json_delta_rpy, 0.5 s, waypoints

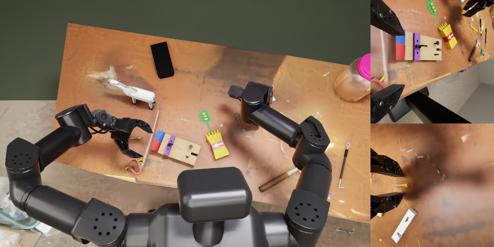R 470 -291 28, -12 -23 -96, 89 -47 0, 35. L 331 195 110, -24 -66 -71, -94 34 0, 99. Camera 13 58 1315, 32 -1 -95, -1 -100 1

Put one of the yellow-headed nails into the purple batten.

{"right": {"position": {"x": 0.3, "y": -1.1, "z": -10.1}}, "left": {"position": {"x": 0.0, "y": 0.1, "z": -0.1}, "grip": 0.97}}
